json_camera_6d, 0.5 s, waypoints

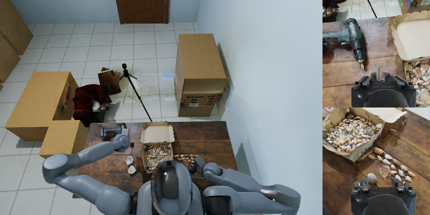R 201 425 1296, -29 22 93, 77 -53 36, 61. L -232 288 1354, 2 29 96, 100 8 -5, 20. Camera 1393, 1 -56 -83
{"right": {"position": [0.201, 0.425, 1.296], "rotation": [-0.572, -0.820, 0.011, 0.766, -0.530, 0.362], "gripper": 0.061}, "left": {"position": [-0.232, 0.288, 1.354], "rotation": [0.095, -0.954, 0.285, 0.995, 0.085, -0.046], "gripper": 0.020}}

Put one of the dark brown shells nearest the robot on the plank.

{"right": {"position": [0.171, 0.442, 1.314], "rotation": [-0.698, -0.706, 0.116, 0.680, -0.604, 0.416], "gripper": 0.054}, "left": {"position": [-0.231, 0.288, 1.353], "rotation": [0.095, -0.953, 0.286, 0.995, 0.085, -0.047], "gripper": 0.020}}
